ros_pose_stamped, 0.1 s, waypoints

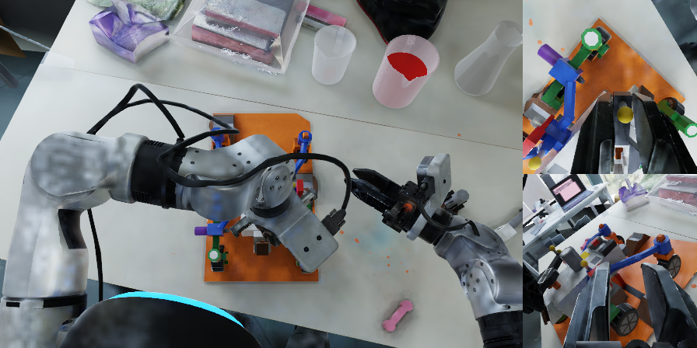R 306 -146 162, 49 86 -13, 75 -49 -45, 20. L 210 -52 141, -17 -19 -97, -75 66 0, 12. Camera 83 -44 682, 37 6 -93, 16 -99 0
right_pose: {position: {x: 0.3062, y: -0.1461, z: 0.1617}, orientation: {x: -0.719, y: -0.216, z: -0.476, w: 0.458}}
right_gripper: {position: 0.0202}
left_pose: {position: {x: 0.2103, y: -0.0525, z: 0.1414}, orientation: {x: 0.408, y: -0.904, z: 0.053, w: 0.117}}
left_gripper: {position: 0.0115}

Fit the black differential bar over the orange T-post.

right_pose: {position: {x: 0.3057, y: -0.1458, z: 0.1621}, orientation: {x: -0.718, y: -0.217, z: -0.475, w: 0.461}}
right_gripper: {position: 0.0224}
left_pose: {position: {x: 0.2104, y: -0.0532, z: 0.1384}, orientation: {x: 0.410, y: -0.903, z: 0.056, w: 0.112}}
left_gripper: {position: 0.0000}
